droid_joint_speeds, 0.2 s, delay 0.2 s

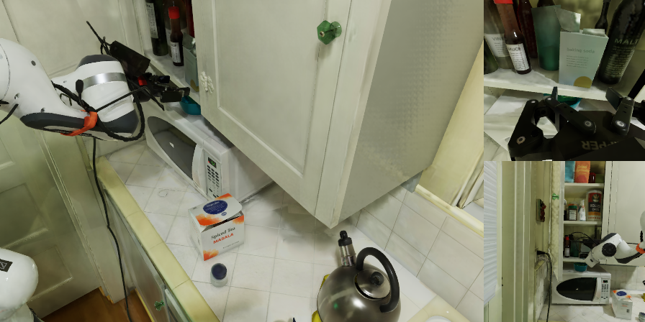R joints 21 -11 -22 -130 -125 158 -52, 652 -24 391, 91 -29 -30, -30 -95 0, 84. Camera -120 -636 944, 67 36 -65, 47 -88 0

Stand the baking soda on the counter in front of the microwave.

[-0.01, 0.17, -0.02, 0.18, 0.08, 0.03, -0.04, 0.00]
